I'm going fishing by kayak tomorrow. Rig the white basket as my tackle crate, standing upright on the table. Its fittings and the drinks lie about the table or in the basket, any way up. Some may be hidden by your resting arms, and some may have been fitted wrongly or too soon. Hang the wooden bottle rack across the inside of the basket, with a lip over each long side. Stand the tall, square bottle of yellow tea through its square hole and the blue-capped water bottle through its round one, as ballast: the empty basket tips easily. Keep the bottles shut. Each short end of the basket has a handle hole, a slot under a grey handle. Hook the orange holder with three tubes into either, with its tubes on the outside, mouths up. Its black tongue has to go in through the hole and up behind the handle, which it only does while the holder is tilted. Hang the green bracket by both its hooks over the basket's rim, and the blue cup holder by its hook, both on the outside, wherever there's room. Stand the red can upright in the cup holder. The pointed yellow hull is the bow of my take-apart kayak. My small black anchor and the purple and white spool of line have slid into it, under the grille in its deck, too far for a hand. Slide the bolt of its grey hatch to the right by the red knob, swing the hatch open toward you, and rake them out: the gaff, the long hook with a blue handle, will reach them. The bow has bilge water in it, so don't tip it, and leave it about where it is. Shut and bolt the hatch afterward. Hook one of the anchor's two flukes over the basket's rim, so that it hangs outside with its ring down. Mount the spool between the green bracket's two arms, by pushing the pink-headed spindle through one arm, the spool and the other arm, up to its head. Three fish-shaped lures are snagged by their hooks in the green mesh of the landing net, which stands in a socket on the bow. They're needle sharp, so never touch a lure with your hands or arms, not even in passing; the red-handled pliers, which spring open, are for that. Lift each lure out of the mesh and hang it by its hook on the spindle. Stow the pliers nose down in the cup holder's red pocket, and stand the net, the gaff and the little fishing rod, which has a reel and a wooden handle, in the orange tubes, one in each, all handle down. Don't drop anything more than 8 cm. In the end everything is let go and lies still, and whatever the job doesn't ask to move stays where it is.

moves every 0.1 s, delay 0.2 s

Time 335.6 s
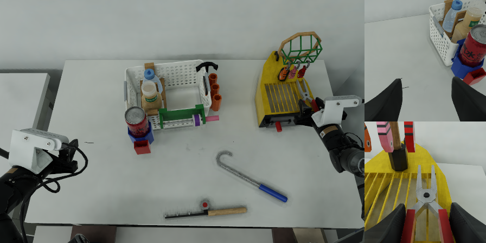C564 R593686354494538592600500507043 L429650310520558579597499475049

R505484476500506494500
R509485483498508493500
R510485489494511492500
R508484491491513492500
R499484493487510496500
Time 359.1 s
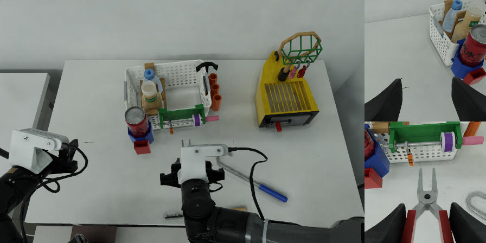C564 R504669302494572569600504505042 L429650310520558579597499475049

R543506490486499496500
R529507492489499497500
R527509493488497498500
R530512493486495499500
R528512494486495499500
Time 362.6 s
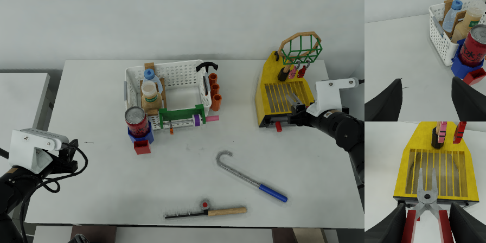C564 R578666339495573568599498510042 L429650310520558579597499475049

R507488527511507504500
R507487528511507504500
R507487527511507504500
R505486524511506505500
R504485522511506505500
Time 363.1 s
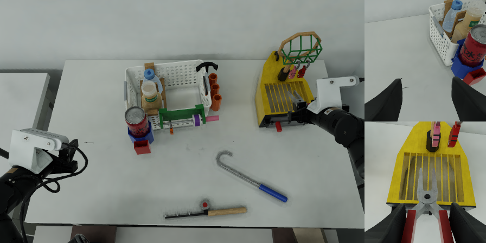C564 R580668342496573569600497509042 L429650310520558579597499475049

R504484521510505505500
R503485520510505505500
R503485519510505504500
R503485519510505504500
R503486517509505504500
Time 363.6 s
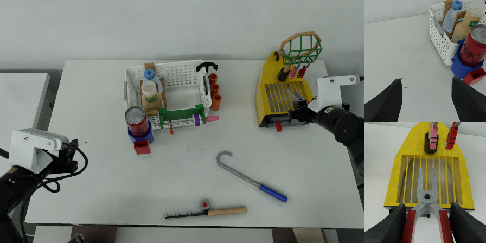C564 R580668343496572570600497508042 L429650310520558579597499475049

R502488513507504503500
R502492508505503502500
R501495504503502501500
R501498502
hold
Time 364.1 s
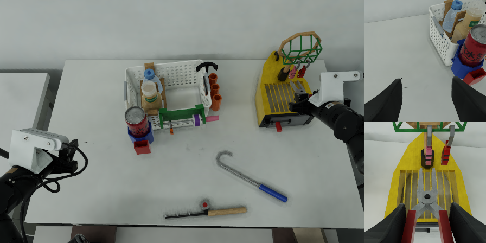C564 R581665347497566575600500504042 L429650310520558579597499475049

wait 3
R500500501
R500499503
R500498504
R499497505
R499498505
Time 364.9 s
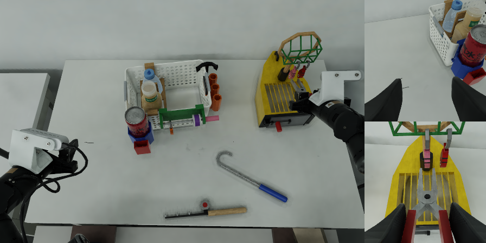C564 R581665348497566575600501503042 L429650310520558579597499475049

R499499504
R498499504
R498499504
R498499504
R497499504
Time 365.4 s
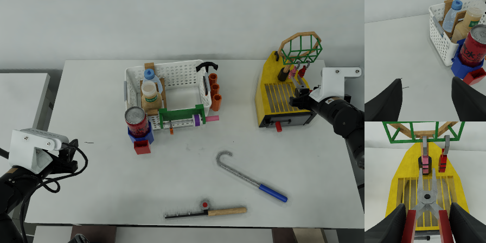C564 R581664351498565576600501502042 L429650310520558579597499475049

R497499504
R497499504
R497499504
R496499504
R496499505
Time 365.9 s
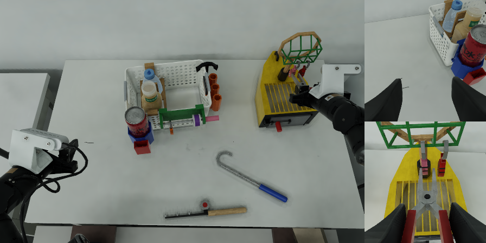C564 R582664353498565576600502501042 L429650310520558579597499475049

R497498505
R497498506
R496498506
R496498503
R496498500
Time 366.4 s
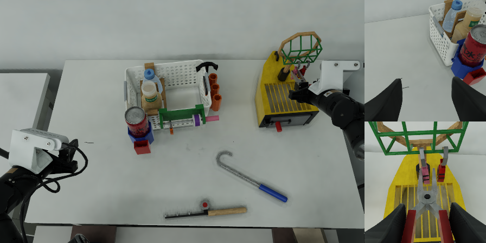C564 R582664355498565576600502501042 L429650310520558579597499475049

R497498499
R497498499
R496498498
R496498498
R497498498
R498498498
R499498499
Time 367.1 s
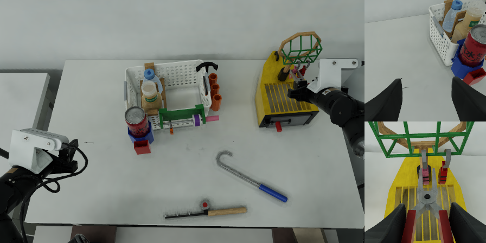C564 R581664356498566575600501502042 L429650310520558579597499475049

R500498499
R500498500
R500498500
hold
hold
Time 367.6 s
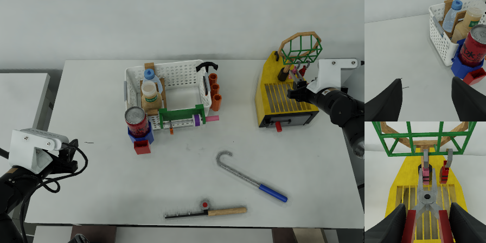C564 R581664356498566575600501502042 L429650310520558579597499475049

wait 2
R500500500500499500460
R500500500500499500460
R500500500500499500465
R500500500500500501465
R500500500500501501465
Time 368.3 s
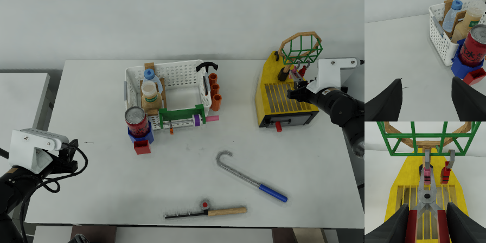C564 R581664356497566575600500504035 L429650310520558579597499475049

R501498500
R501496500
R501494500
R501492500
R501492500
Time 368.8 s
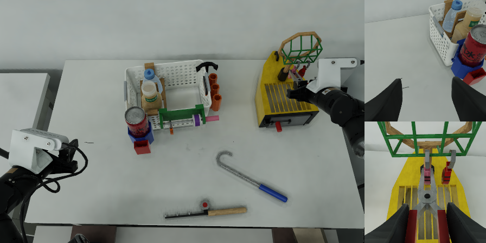C564 R580663356496566575600501504035 L429650310520558579597499475049

R501492499
R501495499
R501497500
R501499498
R501500496
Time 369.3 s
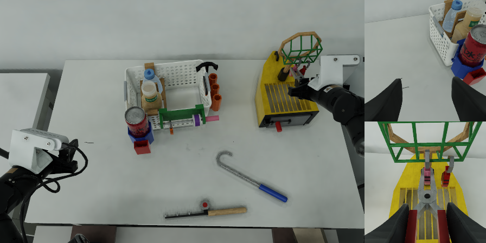C564 R580661356497566575600501504035 L429650310520558579597499475049

R501501495
R502503494
R502505493
R502506493
R503505492
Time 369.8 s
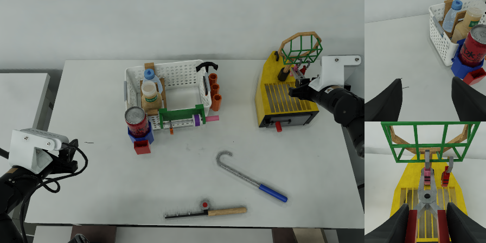C564 R580660355497566575600501504035 L429650310520558579597499475049

R503505491
R503504494
R503504494
R504504493
R504504492
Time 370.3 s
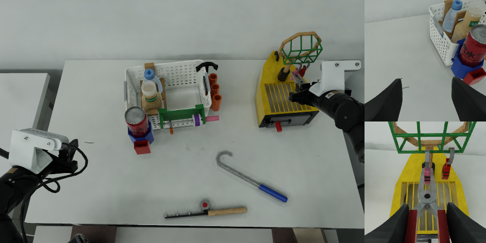C564 R580661352496566575600501504035 L429650310520558579597499475049

R504503495
R503503498
R503504499
R503504499
R503504500
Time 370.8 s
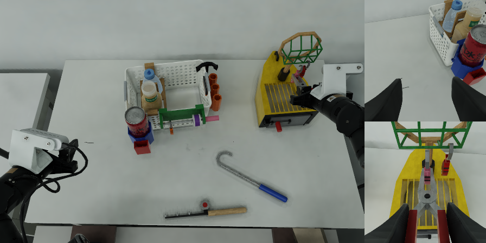C564 R580660349496566575600501504035 L429650310520558579597499475049

R503504500
R503504500
R502503501
hold
hold
hold
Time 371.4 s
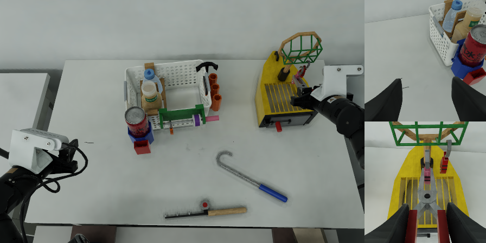C564 R581661349497566575600501504035 L429650310520558579597499475049

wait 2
R501500489499500499490
R501498477500499498490
R501492466500498496490
R500486460500497493490
R499484458499496491490
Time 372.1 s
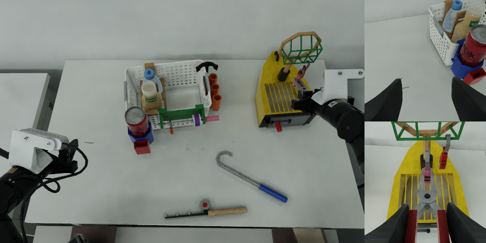C564 R581661345497566576600500503035 L429650310520558579597499475049

R497489456497497492490
R494496455496498493490
R492500454495499494490
R494503466495500496490
R494508468495501498490
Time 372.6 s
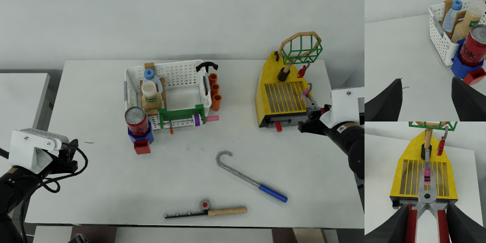C564 R579654326502565576599489508035 L429650310520558579597499475049

R491512466494502499490
R489515461493502500490
R487519462492504502490
R486523464492505504490
R492519476493505502490
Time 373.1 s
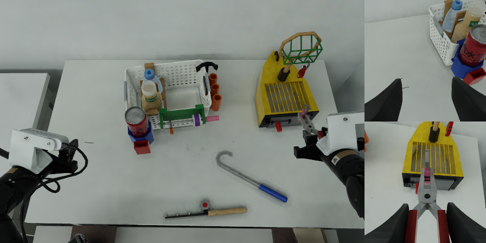C564 R574655311501567574599490507035 L429650310520558579597499475049

R492520482493505503490
R489520484493505503490
R483523484493505504490
R480523486493507504490
R477520490494507504490
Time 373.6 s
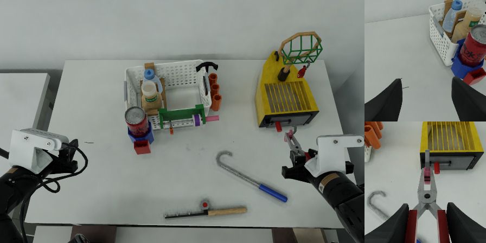C564 R566660303496571570600501504035 L429650310520558579597499475049

R475518493495507503490
R472516496496506501490
R470516498497505498490
R477513500499504496490
R477508502501504494490
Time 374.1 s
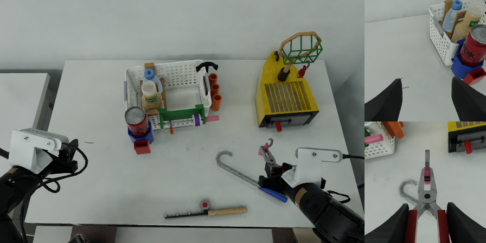C564 R549666296486575565598520499035 L429650310520558579597499475049

R474506504503503493490
R470504505505503494490
R481503506505503493490
R481502508506502492490
R476502509508501491490
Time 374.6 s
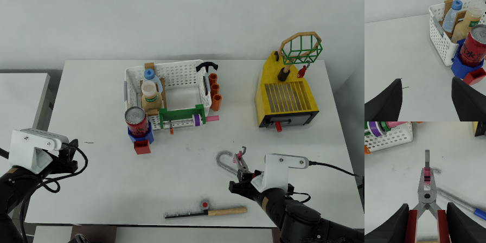C564 R535670294483577562597523498035 L429650310520558579597499475049

R470503509509500491490
R479501509509501491490
R478501512510500491490
R475502514511500490490
R469503516512499489490
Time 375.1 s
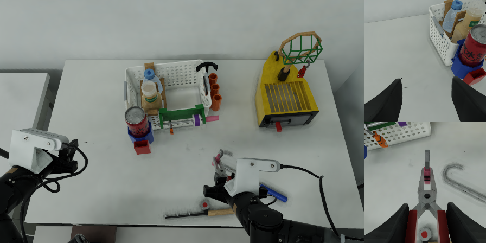C564 R520672293483576563598522500035 L429650310520558579597499475049

R479501515511499490490
R480501520512499489490
R479503524513499488490
R474504528514498487490
R485500524513499489490
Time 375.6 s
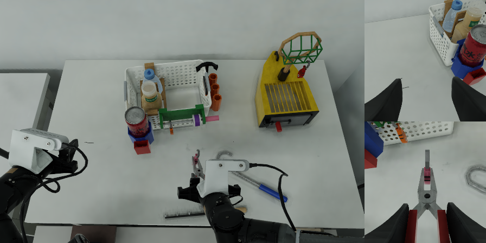C564 R505677296484574565599516506035 L429650310520558579597499475049

R491498528513500489490
R497497532513501489490
R499496533512501489490
R504494532511501490490
R507491530511502491490
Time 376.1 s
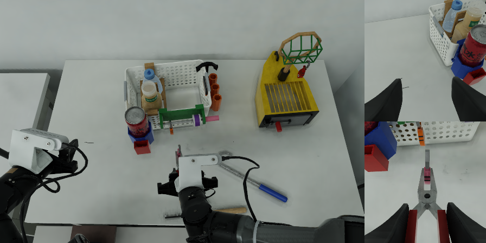C564 R496682301485573567599511511035 L429650310520558579597499475049

R510489528511502492490
R511488523510502493490
R512487522510502493490
R512487522510503493490
R512487522510503493490
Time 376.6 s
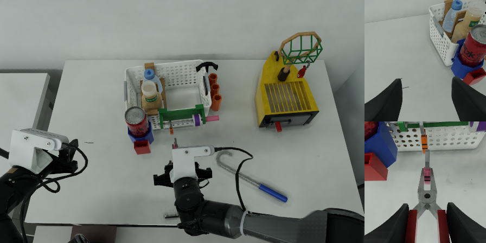C564 R493684307486572567599508512035 L429650310520558579597499475049

R512487523510502493490
R512487523510502493490
R513486520510502493490
R513485516510503493490
R513485514509503493490
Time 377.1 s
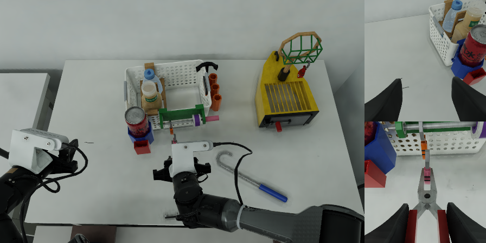C564 R493685311486572568599508512035 L429650310520558579597499475049

R513485514509503493490
R514485514509503493490
R515486513509503493490
R515487512508503493490
R514489510507503494490
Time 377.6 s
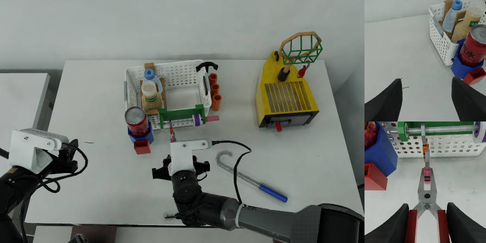C564 R493685311486571569599507513035 L429650310520558579597499475049

R511492507505503496490
R508494504503502498490
R505496502
R503498501
hold
